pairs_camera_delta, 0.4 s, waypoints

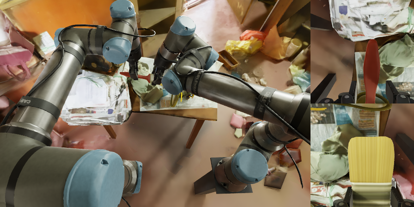R -6 -116 858, -32 47 82, 3 87 -49, 54. L -88 -134 826, 2 49 87, -1 -87 49, 45. Camera 931, -2 -49 -87

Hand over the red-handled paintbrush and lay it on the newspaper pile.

R: position x=+0 y=+0 z=+0 rotation rx=-0.1 ry=+0.1 rz=+0.0 grip=-40 | L: position x=+0 y=+5 z=+10 rotation rx=-0.1 ry=+0.0 rz=+0.1 grip=-1
